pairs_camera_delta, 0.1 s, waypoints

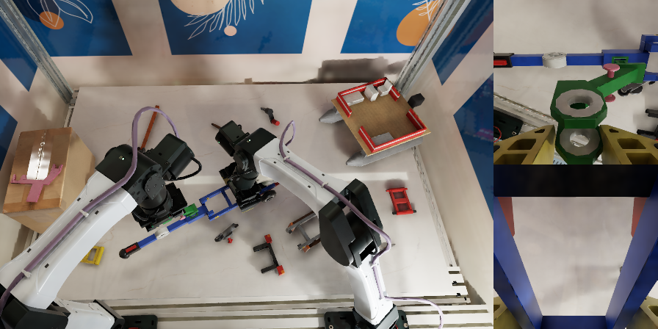R -30 79 899, -24 50 83, 49 80 -34, 64. L -176 113 735, -3 43 90, 87 -44 23, 29. Camera 905, 0 -48 -88

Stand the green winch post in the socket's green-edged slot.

R: position x=+0 y=-1 z=+0 rotation rx=+0.7 ry=-0.2 rz=-0.3 grip=-41 | L: position x=+1 y=-2 z=+1 rotation rx=+0.2 ry=+0.8 rz=-0.3 grip=-29
